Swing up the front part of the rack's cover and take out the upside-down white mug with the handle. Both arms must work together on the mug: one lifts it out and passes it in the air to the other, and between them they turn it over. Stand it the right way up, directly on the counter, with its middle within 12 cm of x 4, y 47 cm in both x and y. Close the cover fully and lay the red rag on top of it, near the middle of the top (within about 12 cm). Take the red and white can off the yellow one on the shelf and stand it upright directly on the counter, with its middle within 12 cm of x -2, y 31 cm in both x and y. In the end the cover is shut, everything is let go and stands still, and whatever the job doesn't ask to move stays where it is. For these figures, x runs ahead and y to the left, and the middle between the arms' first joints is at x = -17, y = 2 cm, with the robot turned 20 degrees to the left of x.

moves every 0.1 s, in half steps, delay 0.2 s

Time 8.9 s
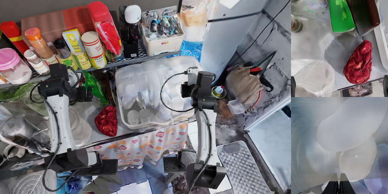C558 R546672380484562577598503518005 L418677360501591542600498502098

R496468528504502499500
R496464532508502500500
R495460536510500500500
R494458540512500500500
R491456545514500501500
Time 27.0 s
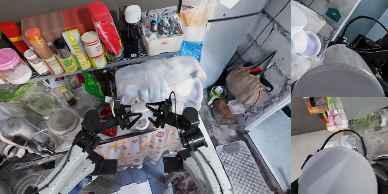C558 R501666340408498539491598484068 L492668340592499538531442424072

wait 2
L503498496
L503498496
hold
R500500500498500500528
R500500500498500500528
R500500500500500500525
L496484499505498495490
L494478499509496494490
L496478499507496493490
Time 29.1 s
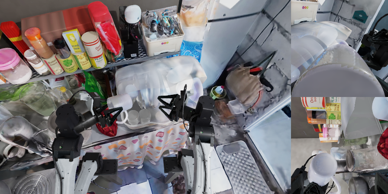C558 R515657345414514549519598505074 L466653341575520564566472431072

R530542502532514400487 L394556511469452563490
R540536512535520399482 L385558526462440545490
R549530522537524397488 L376554540457432530490
R553526529539528396481 L367554555452422515490
R560520535541532396487 L361550564450412504490
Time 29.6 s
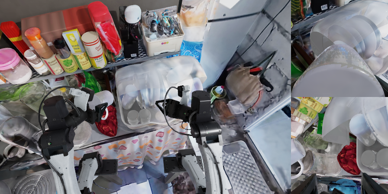C558 R514656342432542560567568529044 L444656346537548579592495460072

R566512548540536402482 L358546567452406496490
R571506561539538406488 L357542563455400493490
R564498597521534427487 L356538559458398494490
R553490625503526445493 L355534552460396494490
R534484644487516465492 L363538540461396492490
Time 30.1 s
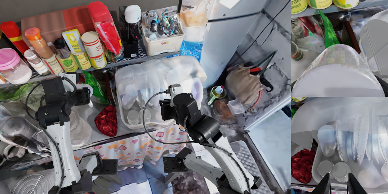C558 R517657348464553577593515533017 L418662362495571571599493514072

R508486642476500477495 L376542530463396491490
R487500626468488485500 L400558513464398485490
R480516610464486489500 L419572496465400481490
R482542572465486491500 L441586480466402477490
R481564543467490493500 L455592471469404473490
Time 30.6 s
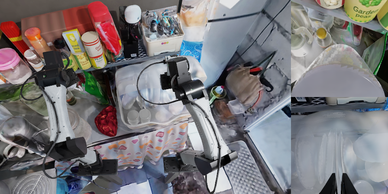C558 R521653384483567573598501522008 L397671375467584543571493570072

R490580508475492495500 L464594464471404474490
R495578497482494498500 L469594463471404472490
R506570458494496501500 L475602460473412474490
R517558424502498502500 L480610457473420474490
R523572394500498502500 L492624449475432474490
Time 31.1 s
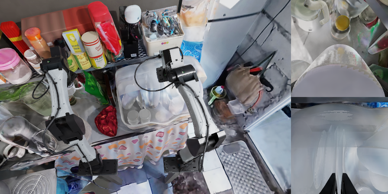C558 R519661386481569570597501525008 L393688377469593518526491596072

R528588381494498499500 L500640451477440473490
R526612389490500498500 L504650458479448471490
R523632394485500495500 L507648467485450473490
R523650407485500495500 L506632473488462479490
R521654416487502495500 L506618471487470485490
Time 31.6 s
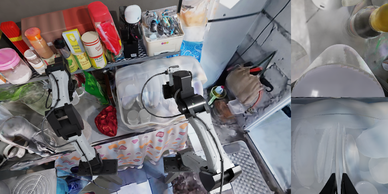C558 R525667366477555580596502526008 L393712374480598505494494600072

R517658434491502496500 L506602471486482489490
R515662448493502496500 L506594469483486493490
R511666464495502497500 L506580462483490493490
R509668477495504497500 L506568458481492494490
R506642491496504497500 L507556455479492494490
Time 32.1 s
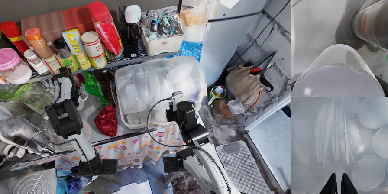C558 R528691353474549583596502528008 L393727376482598506486491599072

R504596503506506501500 L507552455479492494490
R502554511515506505500 L508546451477494493490
R500542512517504507500 L511540445475494493490
R500526510511504506500 L511534443473494491490
R500510508507504504500 L511530443473494491490
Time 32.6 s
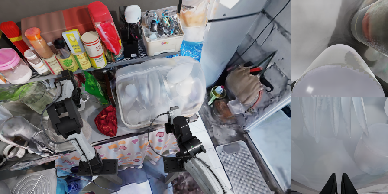C558 R528711351475548584596501528008 L393731378482598509486489598072

R501500506505504503500 L512530441473494491490
R501500506505504503500 L512530441473494493490
R501500506504504503500 L511528443473494493490
R501500506 L511518453477496493490
R501500504 L509508463482498496490
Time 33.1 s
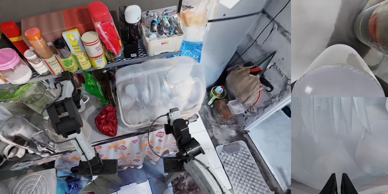C558 R528712352475547585596501527008 L393733375483598505484492598072

R501500504 L506500473488500498490
L502498482492500500490
L500498488
L499496494
hold
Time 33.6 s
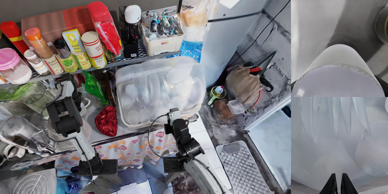C558 R528711352476546585596501527008 L394734371485599497483500599072

hold
L499498504
L499498504
L499498504
L499498504
L499498504
L499498504
L499498504
L499498504
L499498504
L499498504
L499498504
L499498504
L499502504
L500506502
L500510502
L500514500
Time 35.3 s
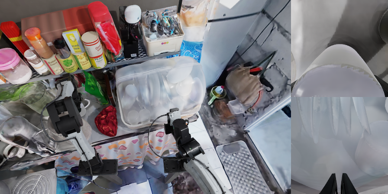C558 R528711352476546585596501527008 L394734371485599497483500599072

L502518498
L503520496
L503524495
L500500500500500500490
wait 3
R505484483 L500500502500500500516
R512470462498502500500 L500500502502500500516
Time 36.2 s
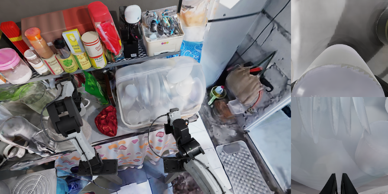C558 R528711352476546585596501527008 L394735371484599498483500599072

R521456447492502498500 L500466502502500500515
R533454439483504495500 L500432502
R555458452469508490540 L502398500500502500500
R569462461458510487540 L504382491498506502500
R575462470450508486540 L508366479494520509500
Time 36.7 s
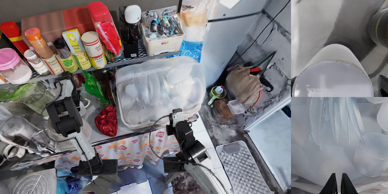C558 R531698346475542587597503526027 L393728374483599500483497599086

R553464470445494489540 L510356471489534516500
R507490467456478497533 L516354469486550520500
R472510466469470502514 L521358467485560522500
R454528466478468506500 L531388457486570518500
R465522471485478505500 L542412453487578516500
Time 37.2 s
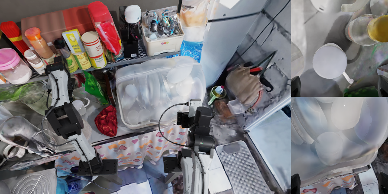C558 R548687347494560580600499509089 L391698376472596509502491600087

R476514477489484506500 L555438452487588512505
R480512480489488504500 L561452459490596508505
R485508483491492504500 L566466464493600505505
R492504488495496503500 L571470473495602503500
R495502493 L575472480500604502505
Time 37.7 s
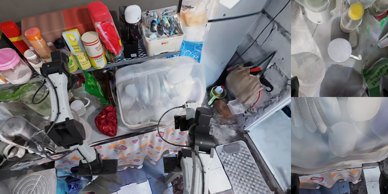C558 R544690344486564575598501517089 L398682367469593522549496587092

L578470487502604500500
L586492487502602500500
R504498501 L595512486502602498500
R504498503 L607550483502598498500
L613570486507594497500
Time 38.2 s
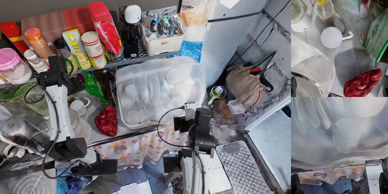C558 R543690343484566574598503519089 L411677361485592536591499542096

L618588489511590498500
L619590495515588497500
L605592505517576497500
L591592512517566495500
L561598520515544495500
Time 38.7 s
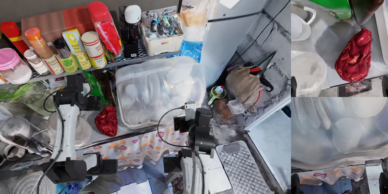C558 R543690343484565574598503519089 L429695354502593537600500495096

L537602528516528493500
L523566529514516493500
L520524531516512493500
L518492532516510493500
L518492524512508492500
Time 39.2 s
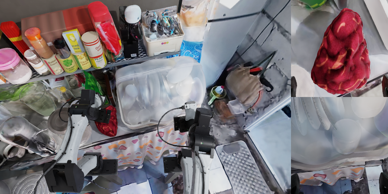C558 R543690343484565574598502519089 L434713354507593537598500480096

L519496516508508491500
L518498512508508491500
L516500509505508493500
L512502502503506496500
L506504499
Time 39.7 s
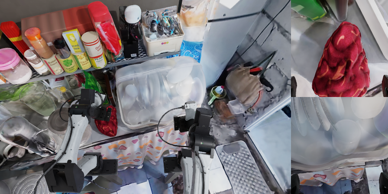C558 R543690343484565574598502519089 L436712358510590542598499478096

L503504496
L500504498
hold
hold
hold
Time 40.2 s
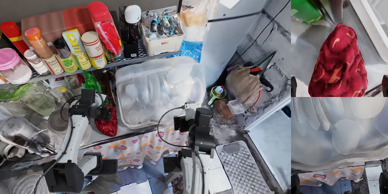C558 R543690343484565574598502519089 L437713358512590542597498476096

L503522507509500498500
L507544516519502498500
L510556522523502496500
L511548535525502497500
L511530547523502496500
L509522549519500496500
L506510540515500497500
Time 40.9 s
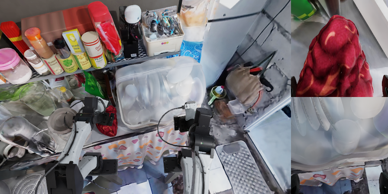C558 R543690343484565574598502519089 L438725358514587548597499474096

L504514531509498498500
L505516525507498497500
L504520521
L503516515
L501512515
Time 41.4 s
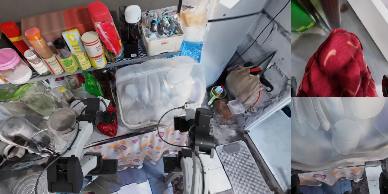C558 R543690343484565574598502519089 L439728363515584552596500473096

L501512515
L501518515
L502520513
L502518513
L502510511
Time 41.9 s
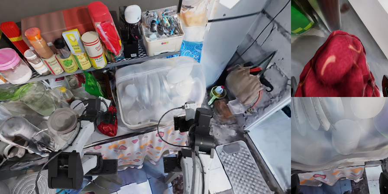C558 R543690343484565574598502519089 L439731365515584553596500473096

L500506508
L499504506
L499504504
L499506504
L497506504
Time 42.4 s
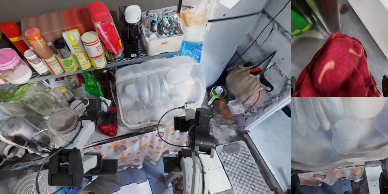C558 R543690343484565574598502519089 L440732366515583554596500472096

L498504502
hold
hold
hold
hold
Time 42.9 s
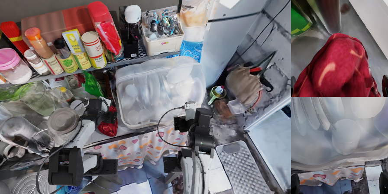C558 R543690343484565574598502519089 L440733366515583553597499474096

hold
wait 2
L498500500500500502460
L500500500500500502460
L498500500500500502460
L499506494496500501460
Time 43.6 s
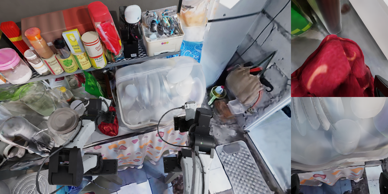C558 R543690343484565574598502519089 L440732367515582555597500474060

L500506492496500501460
L500506492496500501460
L500506492496500501460
L487488485
L476472479
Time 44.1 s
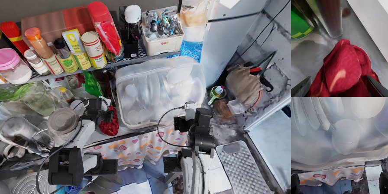C558 R543690343484565574598502519089 L440732367515582555597500474058

L474442476
L479414484
L495384495504506499490
L502368498507508497490
L505356493509510496490
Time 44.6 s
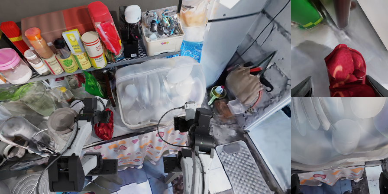C558 R543690343484565574598502519090 L435720363512584552597500476057

L503352484509512494490
L503340476516516491490
L504332472518520489490
L509328473523524488490
L518328479525528487490
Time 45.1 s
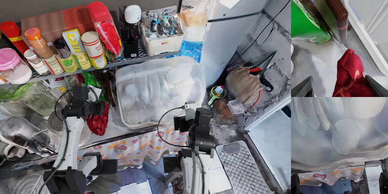C558 R543690343484565574598502519090 L434690362517579559596500473057

L529334496527532487490
L537340509527534485490
L548342524529534485490
L556342534534534484490
L575358542534532484490
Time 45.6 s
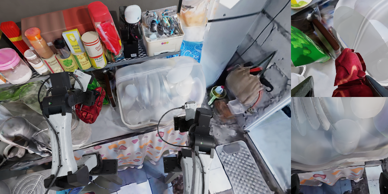C558 R543690343484565574598502519090 L437660364529569566592499461057

L591372547532532484490
L613396555527526485490
L622412565526518485490
L632426575523510486490
L627428589527502489490
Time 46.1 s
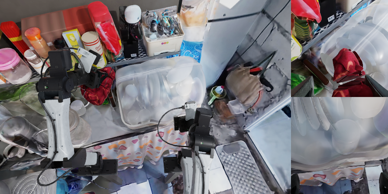C558 R543690343484565574598502519090 L456640374548557567582499443057

L627424597529498487490
L627424599529496485490
L618432593532494484490
L611444586532494484490
L596466572526494485490
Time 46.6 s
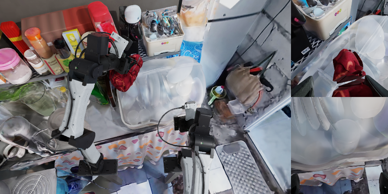C558 R543690343484565574598502519090 L486635390554552566577501436057

L588474569525494487490
L577480562523492486490
L574482558521494486490
L554478547521494486490
L537480540519496485490
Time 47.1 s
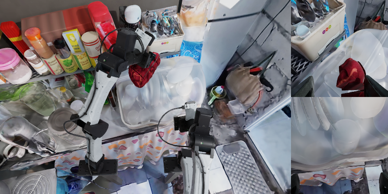C558 R543690343484565574598502519090 L505641401554549568577502437056

L526484534515496489490
L523486527512496490490
L519476518512498490490
L517476516512500490490
L515478517510500492490
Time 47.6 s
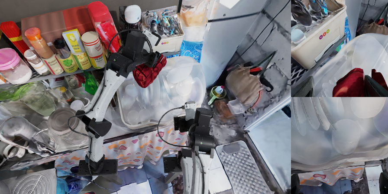C558 R543690343484565574598502519090 L509644404553548570578503438056

L513480517510500492490
L511478516510500492490
L511478515510500492490
L510480512510500492490
L508482510507500493490
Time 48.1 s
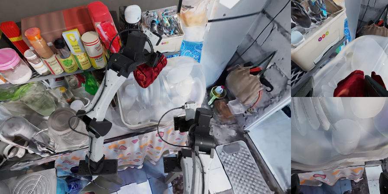C558 R543690343484565574598502519090 L509643405554547570579503438056

L505486505505500495490
L502490502
L500492500
L500494500
hold
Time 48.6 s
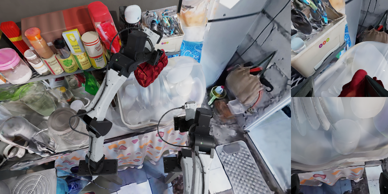C558 R543690343484565574598502519090 L511641406555543572579502439056

hold
hold
hold
hold
L498504498
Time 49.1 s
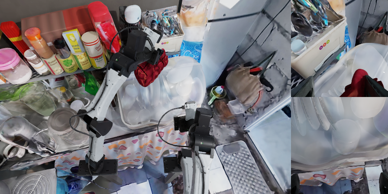C558 R543690343484565574598502519090 L511640407555542572579502439056

L498506498
L498506498
L498506498
L498506498
L498506498
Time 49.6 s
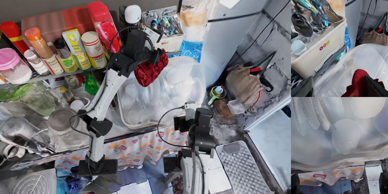C558 R543690343484565574598502519090 L511640407555542572579503439056

L498506498
L498506498
hold
L498498498
L498494498
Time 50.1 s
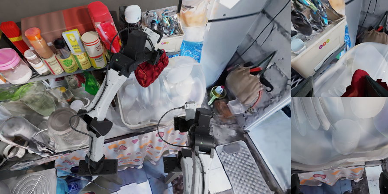C558 R543690343484565574598502519090 L511642407555543572579502439056

L498494498
L498494498
L498492498
L498492498
L498492498
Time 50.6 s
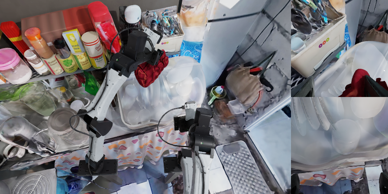C558 R543690343484565574598502519090 L511642407555543572579502439056

L498492498
L498492498
L498492498
L498492498
L498492498
L498492498
L498492498
L498494498
L498494498
L500496500
